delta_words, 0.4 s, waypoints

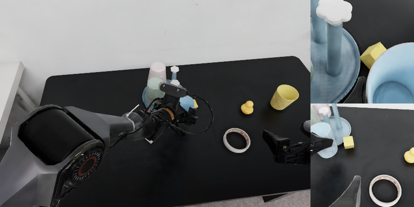R 296 406 209, -18 55 82, 98 0 21, 88. L 94 553 375, 51 59 63, 84 -18 -52, 72. Camera 670, 0 82 58, 100 0 0

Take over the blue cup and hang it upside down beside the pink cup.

R left 70 up 32 away 50 tipnear 24 ccw 2 tipleft 22 close 1 L left 10 up 77 away 12 tipnear 7 ccw 18 tipright 35 close 10
